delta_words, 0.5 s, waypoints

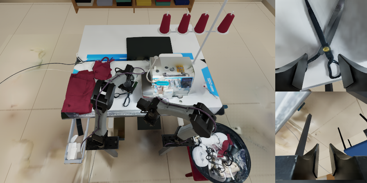R 92 915 292, 7 99 8, 79 -1 -61, 24. L -67 943 555, 12 96 24, 88 0 -47, 69. Camera 971, 1 86 51, 100 -2 0

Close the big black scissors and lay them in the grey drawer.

R right 0 tipaway 0 open 1 L left 3 down 15 near 11 tipnear 2 tipleft 1 open 1
